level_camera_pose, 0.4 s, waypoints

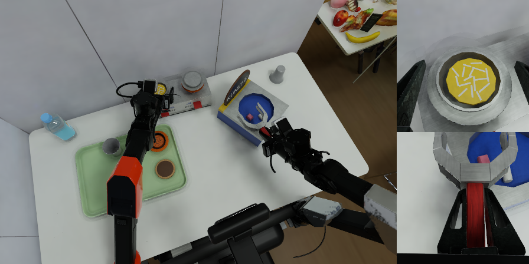R 223 752 288, -41 56 72, 87 0 49, 16. L -147 776 470, 11 35 93, 99 0 -12, 93. Camera 903, 0 93 36, 100 0 0
R556688322459556572587500549016 L463694368511535593599500488093

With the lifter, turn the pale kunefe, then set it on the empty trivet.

R523680327464554576590500543000 L460684342540510591592498460094
